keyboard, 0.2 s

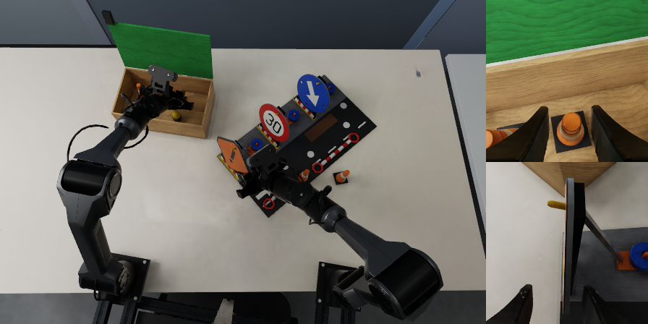R 22 863 247, -59 68 43, 74 25 62, 38. L -194 901 512, 24 71 67, 94 0 -34, 35. Camera 970, 1 95 30, 100 -1 0

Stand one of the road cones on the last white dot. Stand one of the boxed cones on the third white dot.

R> d14 r11 s5
